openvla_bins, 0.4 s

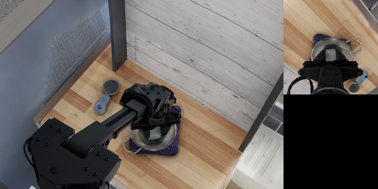R 26 73 882, -1 46 89, -99 13 -7, 23. Camera 858, 0 -46 -89

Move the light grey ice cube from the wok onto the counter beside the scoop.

120 89 112 128 131 134 50
